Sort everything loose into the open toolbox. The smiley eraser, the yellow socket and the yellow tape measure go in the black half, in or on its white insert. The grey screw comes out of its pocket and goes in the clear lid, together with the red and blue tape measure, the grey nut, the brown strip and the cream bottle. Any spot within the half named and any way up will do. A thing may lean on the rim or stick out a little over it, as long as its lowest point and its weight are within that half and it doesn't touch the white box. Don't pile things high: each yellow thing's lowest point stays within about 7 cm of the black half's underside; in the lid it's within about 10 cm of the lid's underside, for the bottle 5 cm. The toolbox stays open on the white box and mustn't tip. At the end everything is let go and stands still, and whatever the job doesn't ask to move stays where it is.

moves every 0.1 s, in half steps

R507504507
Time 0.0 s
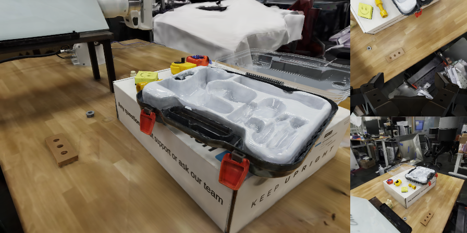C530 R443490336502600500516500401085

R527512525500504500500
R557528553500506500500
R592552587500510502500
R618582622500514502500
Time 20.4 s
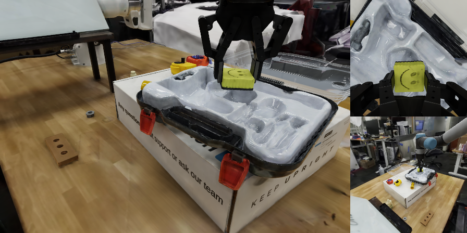C530 R522537344500600500600500495046

R502510498500502500518
R500500498500502500518
R500490498498502502518
R492472503498506502515
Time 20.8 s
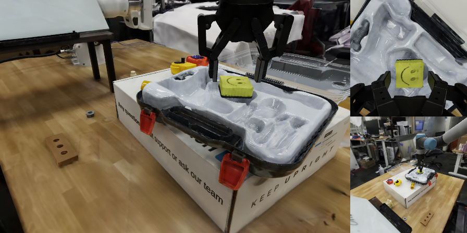C530 R522537344500600500600500494063

R483456510500508502500
R476450517500512500500
R471448524500514498500
R474456521500512498470
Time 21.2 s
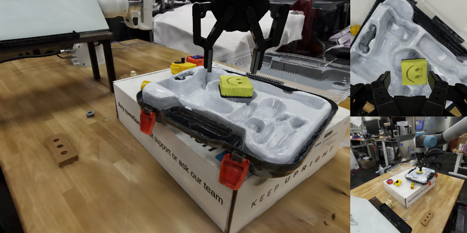C530 R520533345499600500600501490064

R478464519500510498470
R486474514500506500470
R493482509
R497486506500502500483
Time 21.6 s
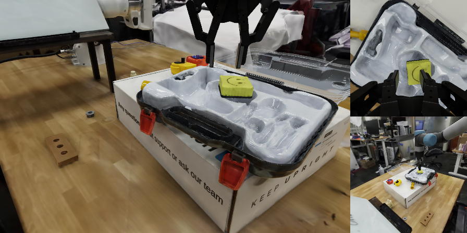C530 R518531347499600500599501486035

R499488504
R500488504
R500490504
R500492502
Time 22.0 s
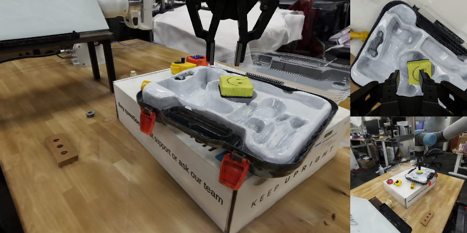C530 R517529348499600500599501486034

R500496502
R500498500
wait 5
R498502502500504500500
R495504505500510500500
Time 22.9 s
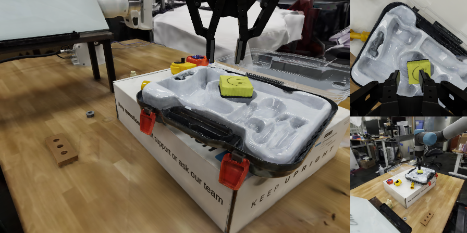C530 R517529348500600500599500485034

R489504509500518500500
R484506514500526500500
R478508519500534500500
R473508524500542500500
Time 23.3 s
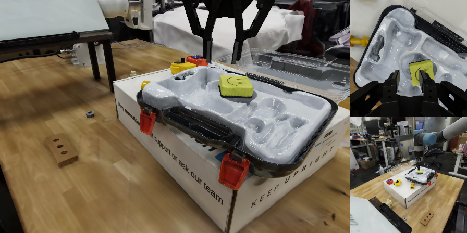C530 R516529349500600500597500476034

R469510528500550500500
R466510531500556500500
R462512533500562500500
R458512536500566500500
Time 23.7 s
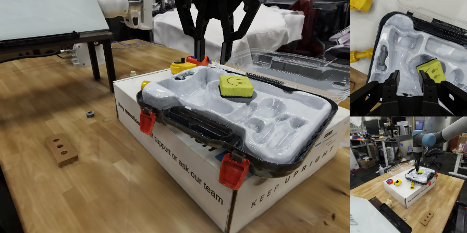C530 R512530353500600500589500455034

R454512538500570500500
R450512538500572500500
R448514539500576500500
R446514539500578500500
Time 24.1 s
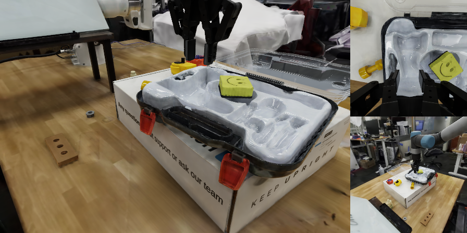C530 R507531357500600500572500431034

R446514539500578500500
R446514537500580500500
R446514537500580500500
R446514535500578500500
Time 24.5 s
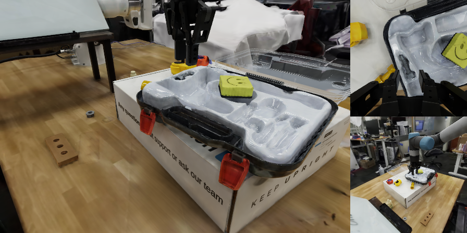C530 R502533361500600500549500413034

R446514535500576500500
R448514533500574500500
R447512531500572500500
R451512528500568500500
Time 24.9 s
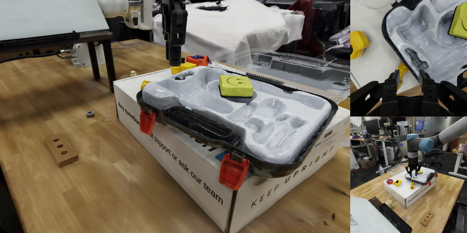C530 R495534366500600500516500401034

R453512526500564500500
R457510524500558500500
R460510521500552500500
R466508518500546500500
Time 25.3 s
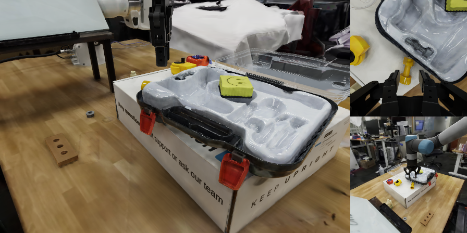C530 R490535369500600500491500400034

R470508514500540500500
R475506511500532500500
R483506508500522500500
R489504505500514500500
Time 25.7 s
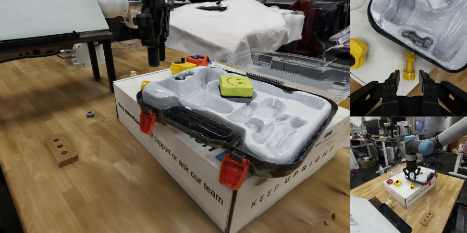C530 R487536370500600500477500403034

R492504503500508500500
R494502501
R496502500
R496502500
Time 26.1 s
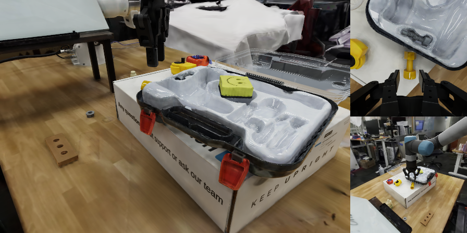C530 R486536370500600500474500403034

hold
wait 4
R502512500
R502524498
R502536498
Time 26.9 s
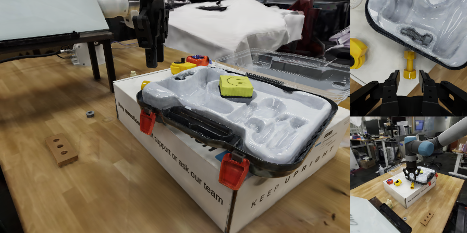C530 R486537370500600500474500403034

R502546498
R501550496500502500500
R501552496
R501554496
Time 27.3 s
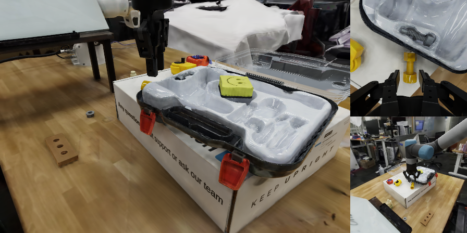C530 R486542370501600500474500403034

R503556496
R503556496
R503546496
R501540496
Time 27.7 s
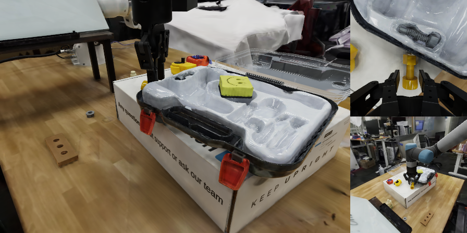C530 R486548370501600500474500404034

R501536496
R501528496
R501522496
R501516496
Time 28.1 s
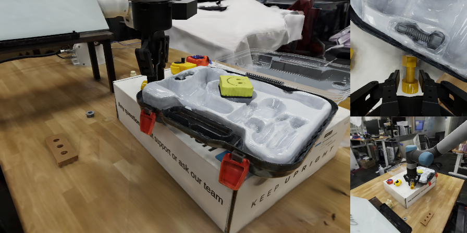C530 R486550370501600500474500404034

R502512498
R504508498500502502466
R506504497500502502466
R506500497500502502466
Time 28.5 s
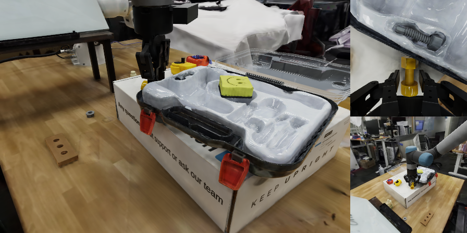C530 R486552370500600500473500404027

R504496500
R502492500500500500479
R502490502500500500480
R502476502500500500480
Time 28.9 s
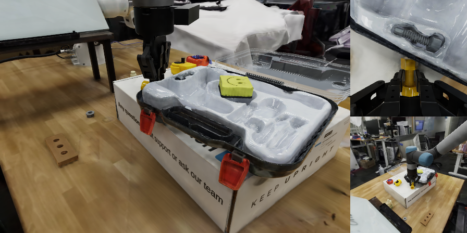C530 R486552370499600500473500404020

R502462502500500500480
R502426502
R502394502
R515366488500490498490
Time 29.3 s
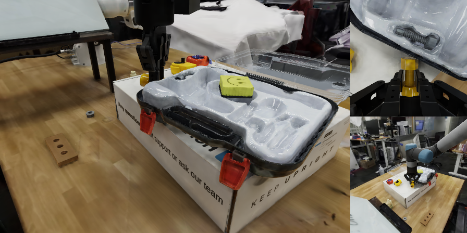C530 R486546369499600500473499404020

R529348472502480498490
R537356461502474498490
R545370454502470498490
R537400461502474498490
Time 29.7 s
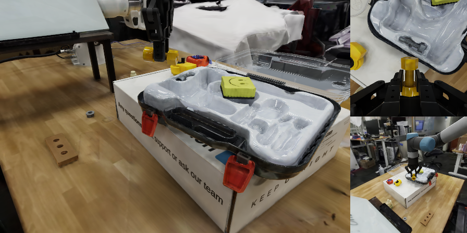C530 R490531365499600500481499402020

R530424470502480498490
R520448481500486498490
R511464489500492498490
R505474495
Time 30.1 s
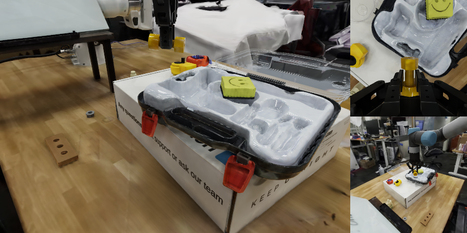C530 R493525363499600500488499401020

R504480498
R502482500
R502484500
R502486500
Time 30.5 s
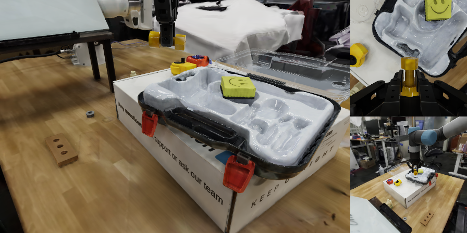C530 R493524362499600499489499401020

R500490500
R500494500
hold
hold
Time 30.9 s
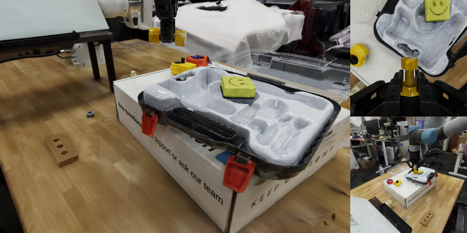C530 R493523362500600500489500401020

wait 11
R502502498500498500490
R507504493500492500490
R518506486500486500490
R531508474500476500490
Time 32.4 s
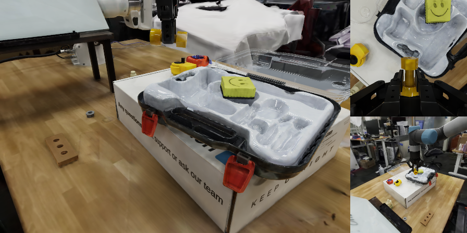C530 R494523362500600500491500400020

R544510462500468500490
R557512453500458500490
R567514441500450500490
R574514432502444500490
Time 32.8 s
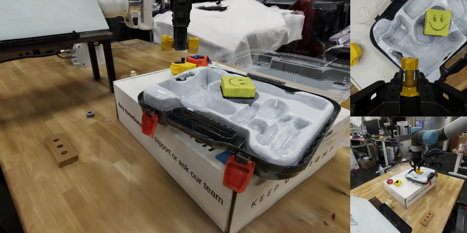C530 R499525357500600499505499400020

R581516425502438500490
R585516419502434500490
R584518413500432500490
R584518411500432498490
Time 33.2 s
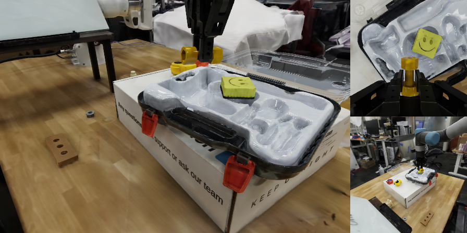C530 R509528347499600500534500406020

R579518409500434498490
R575516410500436498490
R570516413500440498490
R562514420500446500490
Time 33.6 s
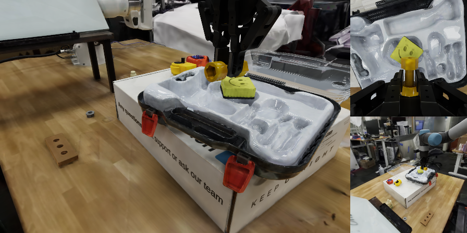C530 R518530337500600500558500418020

R554512429500454500490
R543508442500462500490
R533504456500472500490
R523500471500482498490
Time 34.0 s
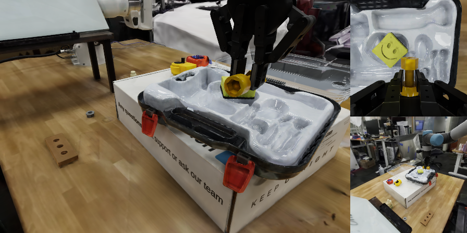C530 R522532330499600500570500428020

R514498482500490498490
R509498491
R507496495
R505498495
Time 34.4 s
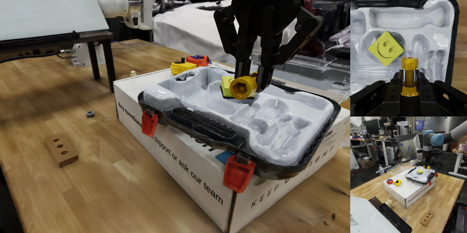C530 R524532328500600500573500431020

R504498498
R504498498
R502498498
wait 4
R500510500
R500522500
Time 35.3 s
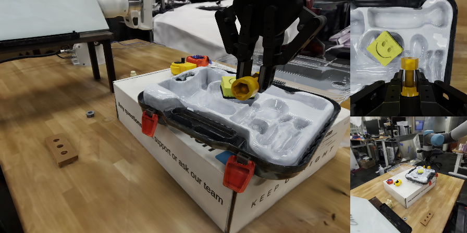C530 R524532328500600500573500431020

R500522500
R498532500
R496536500
R496538500
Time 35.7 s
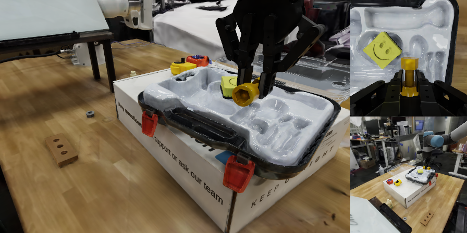C530 R525535328501600500573499431020

R496536499
R496530499
R494524499
R494516501500500502514
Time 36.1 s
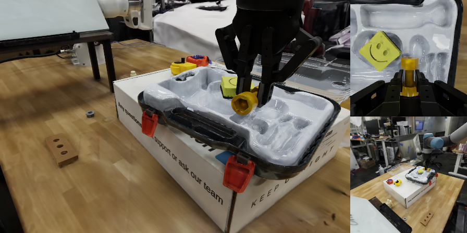C530 R525538328501600500573499431020

R494510501500500502512
R494496501500500502512
R494484501500500502512
R493462509500500502508
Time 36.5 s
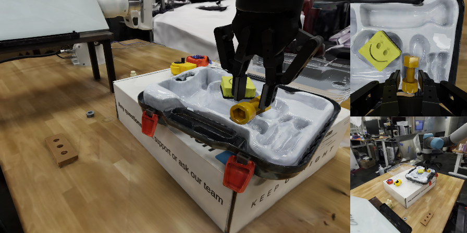C530 R525538328500600500573500431032

R490440515
R487436528500502500500
R485436538
R485450538502502500540
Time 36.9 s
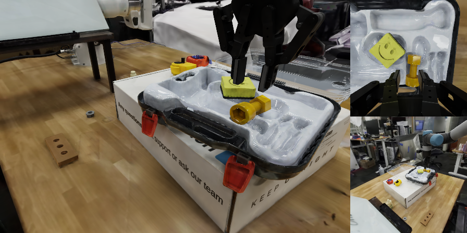C530 R524531330500600499572500431032

R486462534502502500540
R489476526502502500540
R492484517500502500540
R494490513500500500540
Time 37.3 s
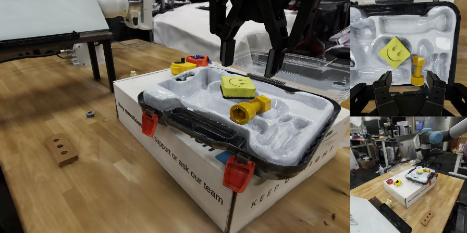C530 R523528332500600500572500430065

R495492509500500500526
R495494507500500500513
R495494505500500500513
R497496504
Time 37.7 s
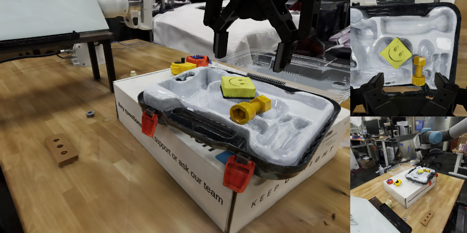C530 R523528333500600500572500430085

R496496502
hold
hold
hold
